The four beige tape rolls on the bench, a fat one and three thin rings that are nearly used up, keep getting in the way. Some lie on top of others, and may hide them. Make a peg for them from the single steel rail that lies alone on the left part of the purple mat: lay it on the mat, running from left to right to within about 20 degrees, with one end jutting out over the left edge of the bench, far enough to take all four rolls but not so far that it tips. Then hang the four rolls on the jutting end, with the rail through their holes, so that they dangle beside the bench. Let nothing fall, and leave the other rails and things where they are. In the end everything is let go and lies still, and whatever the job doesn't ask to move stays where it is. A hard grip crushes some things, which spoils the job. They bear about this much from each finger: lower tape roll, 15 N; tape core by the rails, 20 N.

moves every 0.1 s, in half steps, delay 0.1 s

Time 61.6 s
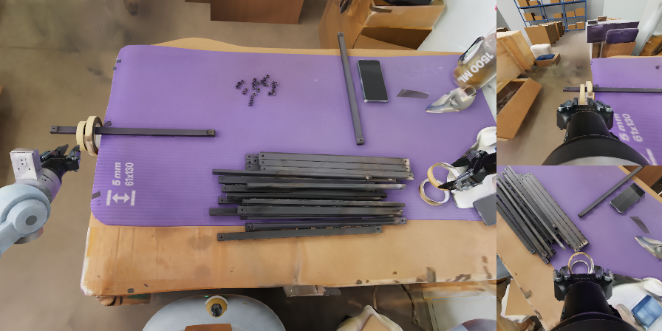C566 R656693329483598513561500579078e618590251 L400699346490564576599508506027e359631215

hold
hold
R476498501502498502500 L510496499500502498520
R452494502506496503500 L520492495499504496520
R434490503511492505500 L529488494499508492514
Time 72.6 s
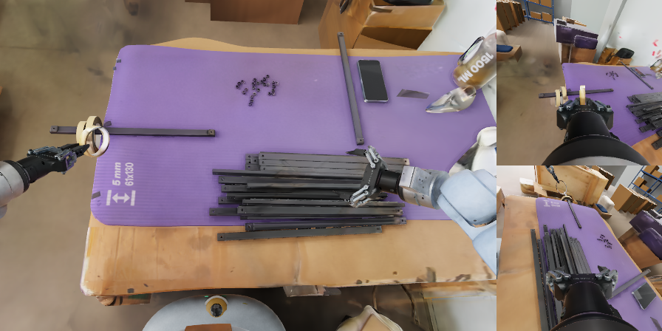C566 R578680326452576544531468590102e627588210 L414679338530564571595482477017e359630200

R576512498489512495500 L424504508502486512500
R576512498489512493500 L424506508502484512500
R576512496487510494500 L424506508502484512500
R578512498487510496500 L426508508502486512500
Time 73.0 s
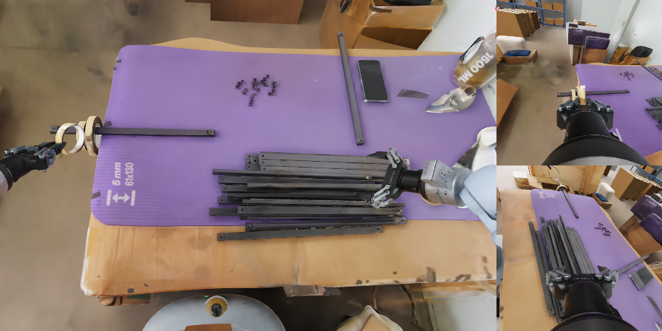C566 R592682324458581540535474590102e626585211 L399680340517565574599490486017e359630198

R578512498489512495500 L424508508502486512500
R576510498489512493500 L425510510502486512500
R576512496487512494500 L425512512502486512500e500488500
R576512498487510494500 L429522515502486512500e499488508
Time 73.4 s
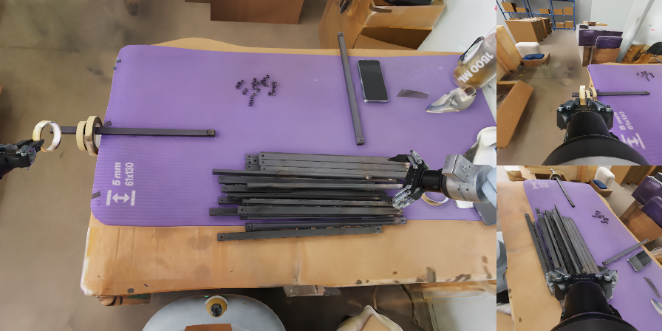C566 R607684324464586536541480589102e625585214 L384682342504565576600499495017e359630197

R576512498489510493500 L434532519500486512500
R578510498489512493500 L449542527499488510500
R578510496487512496500 L456546534501490508500
R578510498489510493500 L472556534499494504500
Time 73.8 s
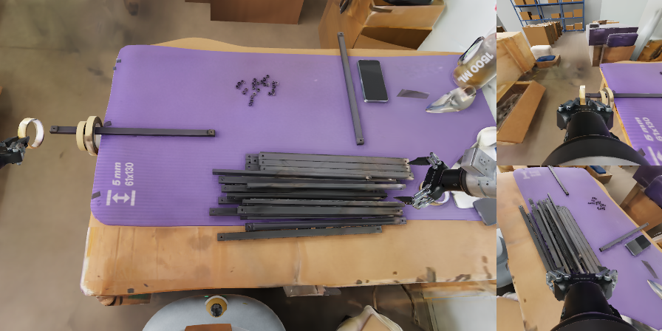C566 R622686323469590530546486588102e625585218 L374689347493564577600507503017e358629202

R578512498489510493500 L479558537499494504500
R576512496489510495500 L491554536
R578512496489510493500 L498552533
R576512496489510493500 L496530519
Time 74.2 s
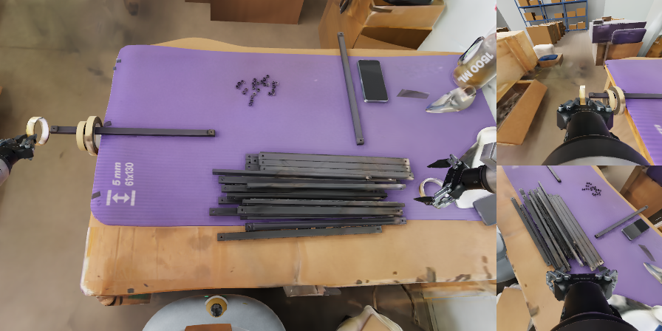C566 R637688322475594525551491586102e625586224 L373700355491564576600508505017e358631210

R576510496489510495500 L493512505
R578510496489510495500 L492500501
R576512496489510493500 L494498501
R548508498493508495500 L496498501
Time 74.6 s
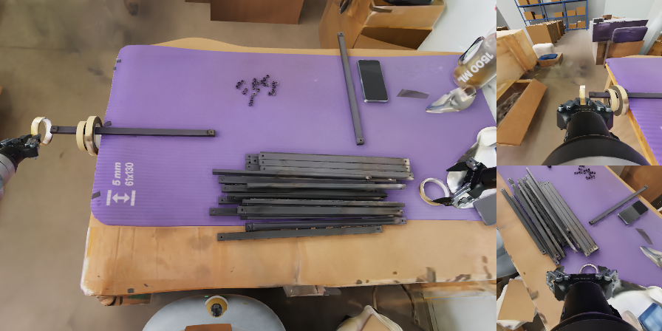C566 R651690321480596518556496583102e625589231 L373701355491564576600508505017e358631213

R540506499496506497500 L496498501
R540504499494506499500
R544506498494506497500
R534504500496504497500
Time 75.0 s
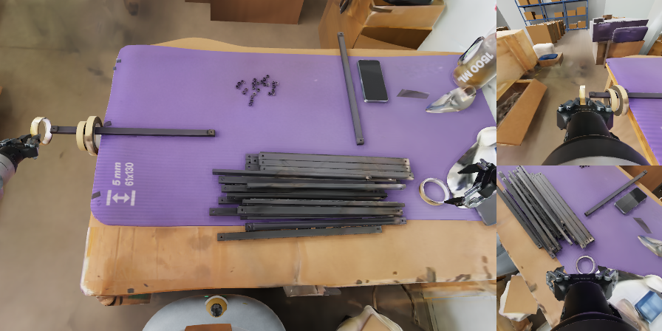C566 R659691320482597515559498581102e625591236 L372701355490564576599508506017e358631213

R526504499498504498500
R524504497498504498500
R520504497
R518504498498502498500
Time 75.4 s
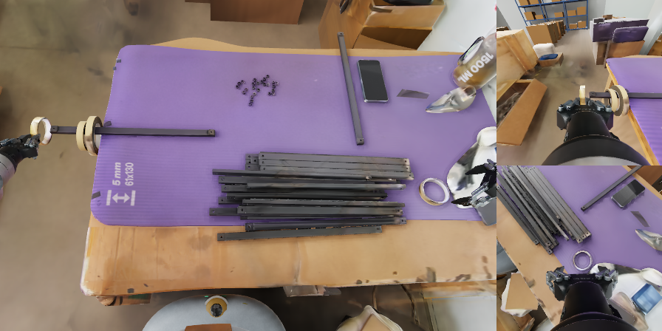C566 R663692320484598514560499580102e624593240 L372701355490564576599508506017e358631213

R516502498e493500521
R516502498498502498500e491500521
R522504495496504497500
R514504496
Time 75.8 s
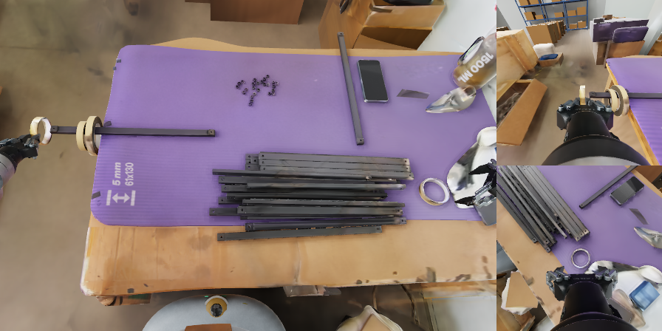C566 R666692320485598512561500579102e623593242 L372701355490564576599508506017e358631213

R506502499
hold
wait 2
R491514509498496502500 L517504504
R480526517498492502500 L535508507
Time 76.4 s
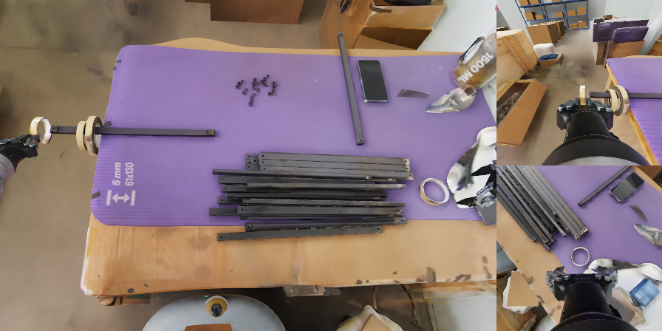C566 R666693321484598512561500579102e623594245 L371701355489564576599509507017e358631214

R474538520498488502500 L561510506
R473544522498488502500 L569510503
R482548515496492503500 L571510503
R489548509498494500500 L569510501
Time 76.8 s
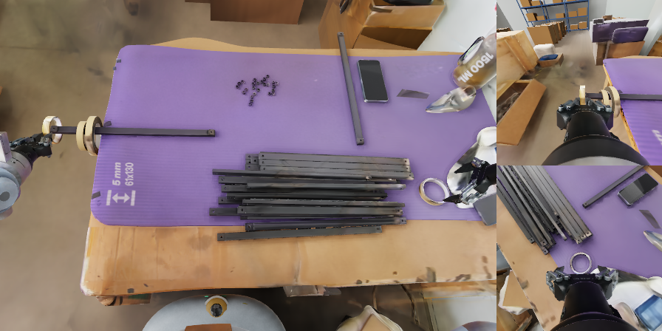C566 R661702325482598509554502584102e622598250 L382702357489564576599509507017e359632218

R498544500 L559514500
R499542496 L548516500
R499538496 L532522498
R501532494 L520526497
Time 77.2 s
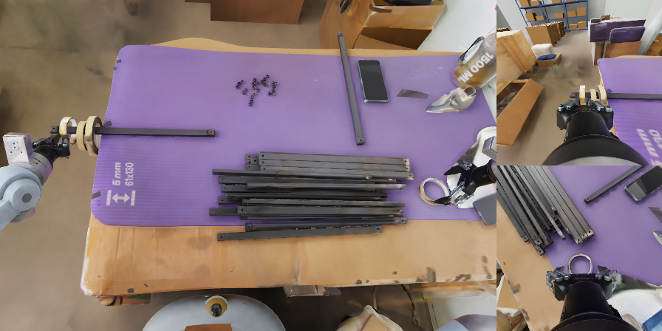C566 R661710325482598508553502585102e622602253 L391704358490564576599508507017e359633222

R502518498500500502486 L510522497500502498514
R502508498500500502486 L506512497500502498510
R502504500500500500480 L502506498498502500506
R502504500500500500487 L501502496
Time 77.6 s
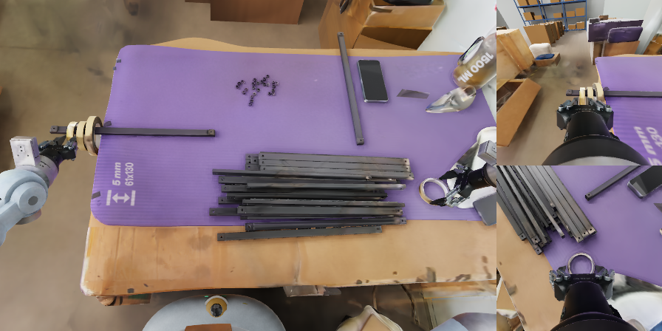C566 R661712325481598508553503585087e622604254 L392707357491564576600508506027e359634222

R502502500500500500492 L504490483
R500500500 L505480473
R498482500 L510470466
R496464501 L513466462
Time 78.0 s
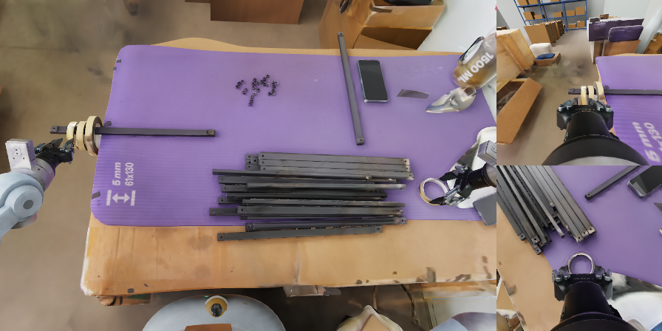C566 R660712325481598508553503585083e622603254 L391704353490564576599508506027e359633218

R493450507500500500506e490470497 L513466464
R489448509e486468500 L514472470
R495468505 L512484482
R493476505 L509494493
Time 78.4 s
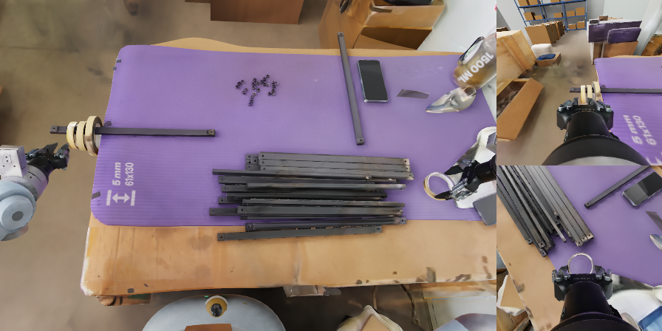C566 R659702327481598509553502585083e621598253 L393698347490564576599508506027e358631212

R490474503 L506500497
R489470508 L506500497
R493478505 L506500497
R494484501
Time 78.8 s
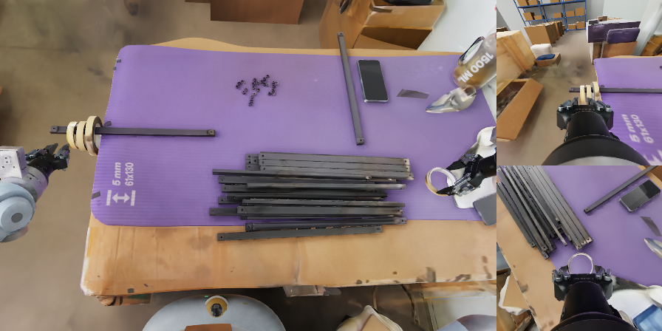C566 R657697328481598509553503585083e620596253 L393698347491564576600508505027e358631212

R496486501
R496486503
R496488503
R496486503
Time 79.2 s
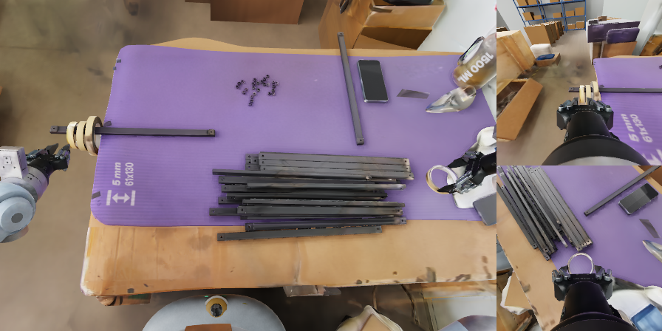C566 R656695328481598508553503585083e619594253 L393698347491564576600508505027e358631212

R496486503
R498492500e491488505
Re493490505
R501500496
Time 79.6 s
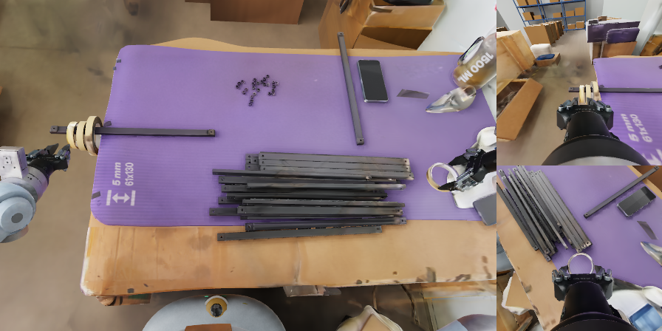C566 R655693329481598508553503585083e618593253 L393698347491564576600508505027e358631212

hold
hold
hold
hold
R478498501504498501500 L510496499500502498520
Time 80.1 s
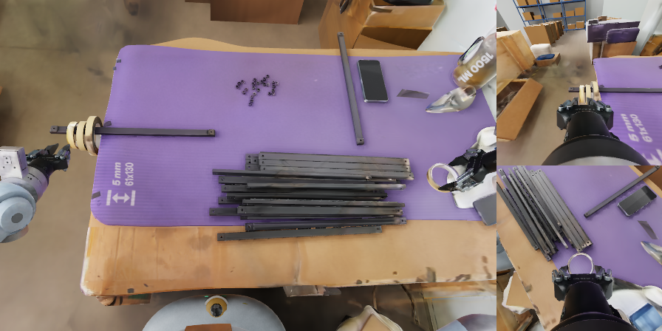C566 R655693328481598508553503585083e618592252 L393698347491564576600508505027e358631211

R454496502506496503500 L522492497499504494520
R434494501509492505500 L534488496501508492514
R429494499509492507500 L537488493501510492500
R425492500509492507500 L537488491499508492500
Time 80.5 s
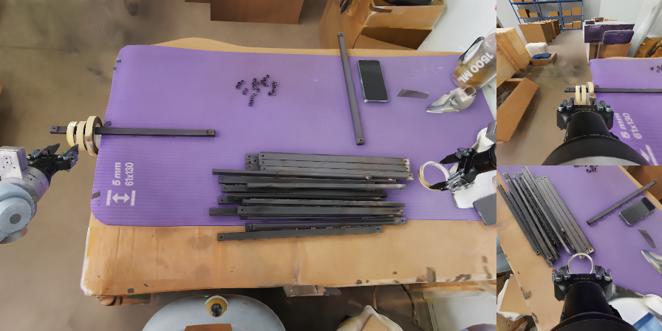C566 R645691329478597514550498587083e618587246 L399696345498565576600503500046e358631211

R427494499511492507500 L539486493499508492500
R425494500511492507500 L540484495501510492500
R425496498509492507500 L539486493501510490500
R425494498509492507500 L537486493499510490500
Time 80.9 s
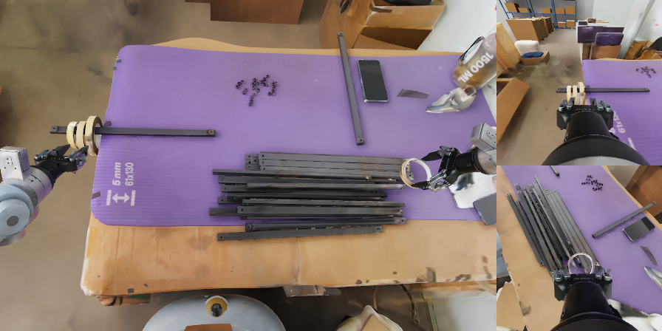C566 R630690330474594521545493589083e618582239 L407694344507565576600497494046e358630209

R427494499509492507500 L537486493499510492500
R427494499509492507500 L538484495501510492500
R429494499511492505500 L539486493501510492500
R429494499511492505500 L537486493499510492500
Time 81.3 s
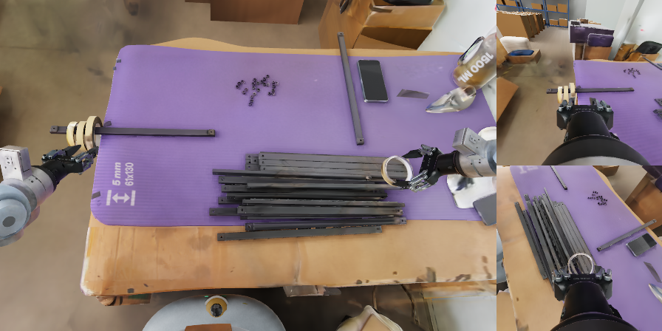C566 R616688331469591527541487590083e619580233 L415691342516565575599491487046e358630209

R427494497509492507500e512504470 L539486491499510490500
R427494497509492507500e512508472 L539484493501508490500
R426492502511492507500 L537486493499508492500
R426492502511490507500 L540486495499510492500
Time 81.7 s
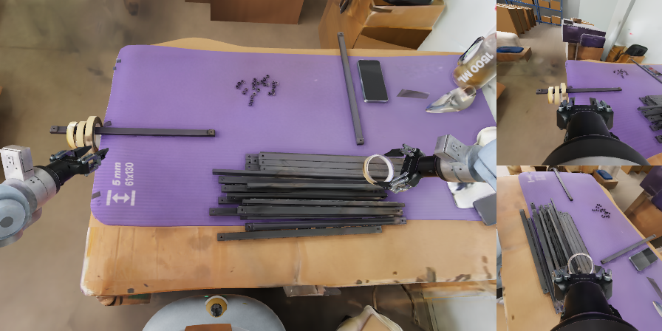C566 R602687331464588532537482591083e620580228 L423689340525564573597484481046e358630208

R427492499511490507500 L542486495501512490500
R428492501511492507500 L539488493501510490500
R426492502511492507500 L537488493499508492500
R425492500511490507500 L539484493499510490500
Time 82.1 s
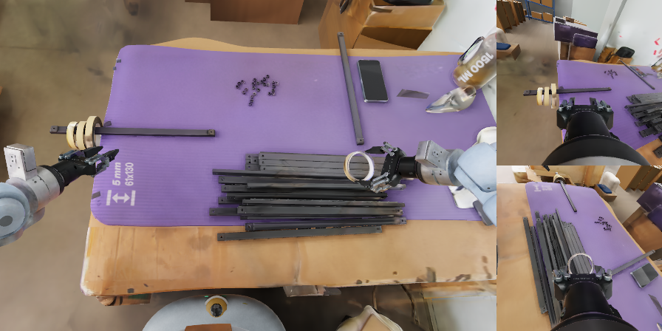C566 R588685332458583537533476591083e621580225 L431686339534562570594477475046e358630209

R425492500511490507500 L541484493501512490500
R425492500511492507500 L538486495501510492500
R427492499511490507500 L538488495499510492500
R427492499511490507500e513518494 L539486493499510490500
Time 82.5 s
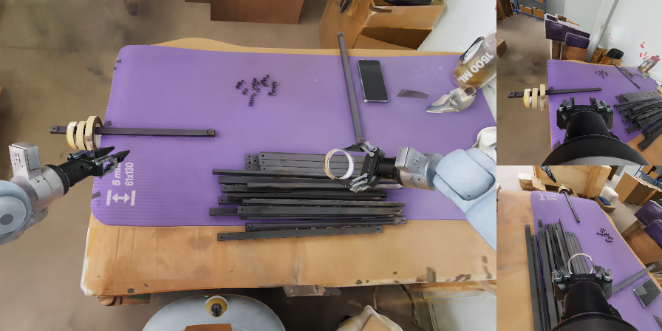C566 R574684333452578541528470591083e622581224 L440683337544560567590471467046e358630210

R428492501511492507500e514520498 L536486495499508490500
R425492498511492507500 L536486495499508492500
R427492497511490507500 L538486495501510492500
R427496497511490507500 L538486495501510490500
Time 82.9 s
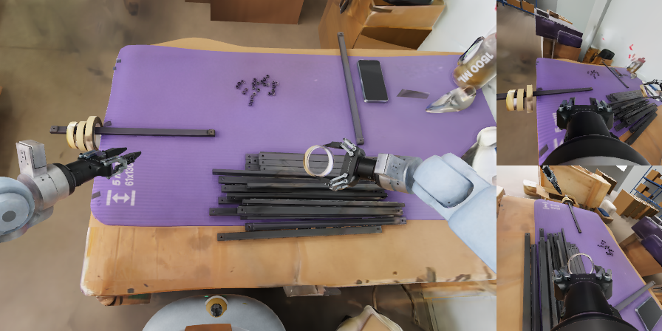C566 R559682334446572545525463590083e624584225 L448680335552557563585465461046e358631213

R429496499511492505500 L536488495499510490500
R427494497509492505500 L536488495499510492500
R427494497511490507500 L536488495499508492500
R429496499511490507500e505516524 L536486495499508490500
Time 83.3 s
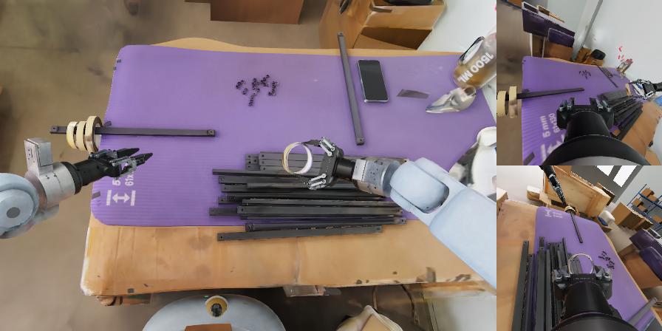C566 R545680334441565548521456587083e624586228 L455678334560554559580459456046e359631215

R429496497509492507500 L536486495501510490500
R427494499511492505500 L536486497501510490500
R427494497511492505500 L536488495499508492500
R427494497509490507500 L536488495499508492500
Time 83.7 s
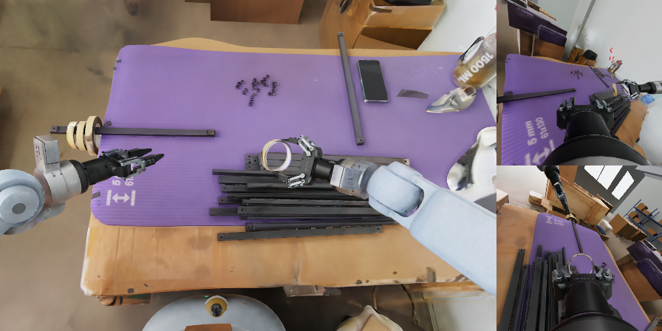C566 R531678335436559550519450584083e623587234 L463675332568550554574454451046e359631218

R429496497509490505500 L538486495499510490500
R431496499511492505500 L536488495499510490500
R427494496511492507500e487508542 L536488495499508492500
R429498495509492505500e486508544 L536488495499508492500
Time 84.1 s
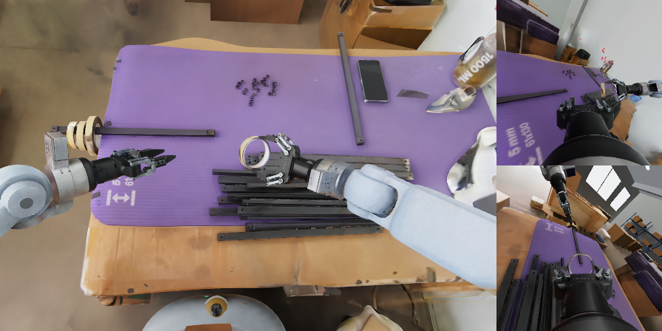C566 R517676336431552551517444581083e620587242 L471672330574546549567449446046e359632222

R431496497509490505500 L536488495501508490500
R457498498504494503500 L520494499501504494500
R466500498504496501500 L516496498499504496500
R460496501506496503500 L520494497499506496500
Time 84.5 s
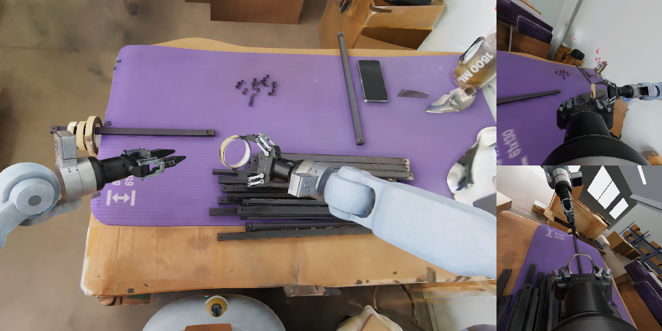C566 R507675336428547550515440578083e617588250 L477670329578542545562446443046e360632225

R459498497504494503500 L522494499499506494500
R471500498 L514496500
R478498501504498501500 L508498501
R480498503 L508498501500502498500
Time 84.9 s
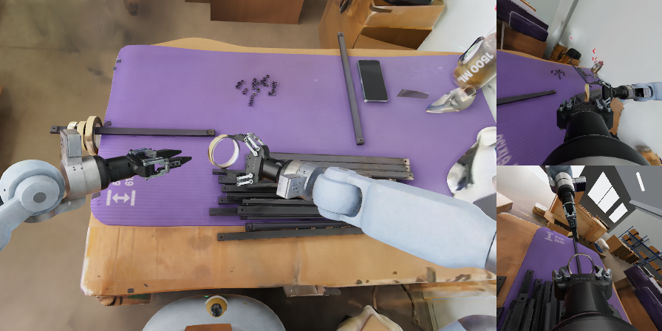C566 R500675336426544550514437577083e614588254 L480669329581541543559444442046e360633227

R482502498502498502500 L510496499
R482498498 L508498501
R484500500502498500500 L506498501500502498500
R484498500502498502500 L508498499
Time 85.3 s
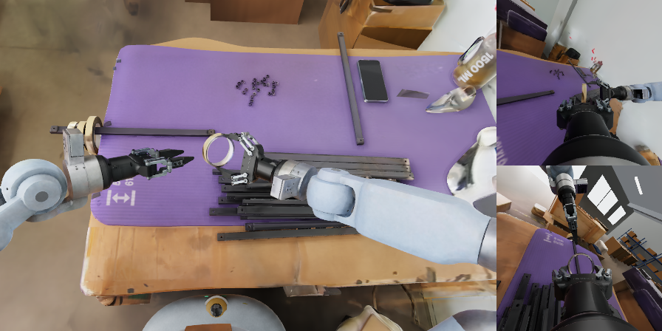C566 R497674336425543550514436576083e612588256 L482668328582540541557443441046e361633228

R486500500 L506498501
R492500501 L504500501
R496498501
hold
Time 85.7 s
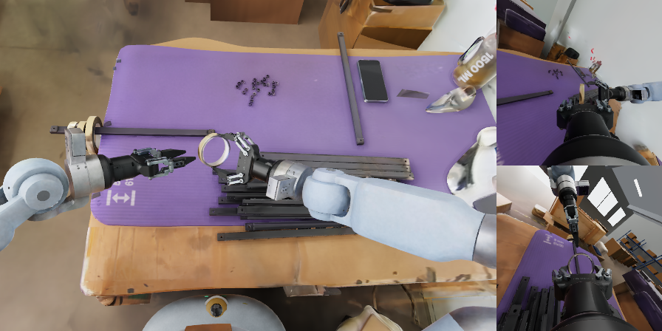C566 R495674336424542550514436576083e611588258 L482668328582540541557443441046e361633230

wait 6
L511506507
L522512513
L520512512500502502500
L513512510
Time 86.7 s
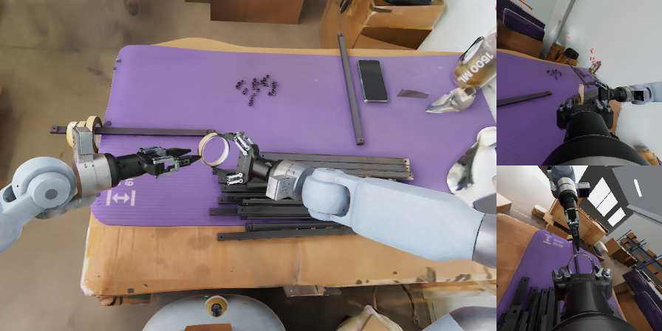C566 R495674336424542550514436576083e611588258 L486669330582539541557444440046e362634233

L511510509
L511510507
L509508507
L509508509500500502500
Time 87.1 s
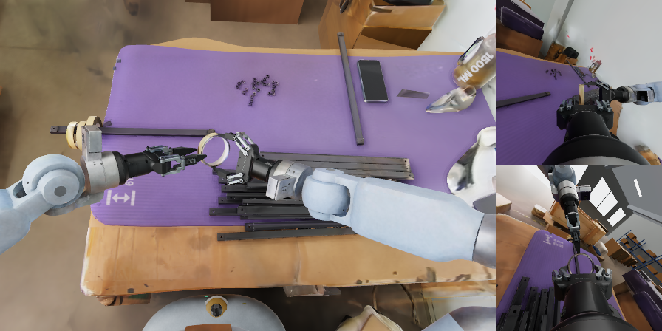C566 R495674336424542550514436576083e611588258 L489671331582540541557444440046e363634236

L505506507
L503506504500500502477e501488508
L501504504500500502477e501486504
L502502502500500500474
